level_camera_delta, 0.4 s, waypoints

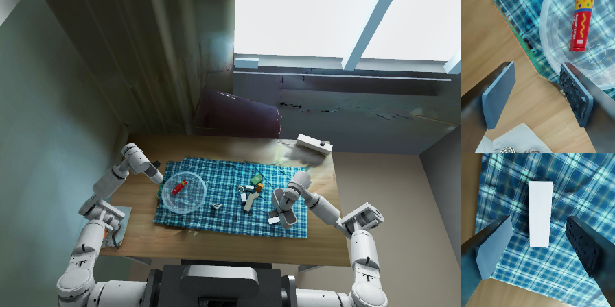R 237 1229 333, 0 100 0, -31 0 95, 52. L -355 1155 506, 6 99 8, 75 1 -67, 41. Camera 1288, 1 87 49, 100 -1 0

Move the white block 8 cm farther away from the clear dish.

R504539505500501500499 L500500500500500500499
